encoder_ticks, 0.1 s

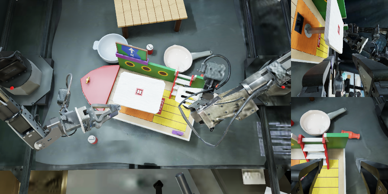R joints 30 12 9 -22 93 142, -91 -159 145, 53 -16 -84, -29 -96 0, 63. L joints -55 10 40 -92 -78 -47, -152 105 174, 45 -87 -18, 6 -17 98, 31. Camera -313 20 825, 30 -1 -95, 0 -100 1
2384,2185,2152,1797,3112,3661,63,1420,2163,2508,999,1162,1510,31

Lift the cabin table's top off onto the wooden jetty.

2384,2185,2152,1797,3112,3661,63,1414,2241,2454,967,1092,1493,32
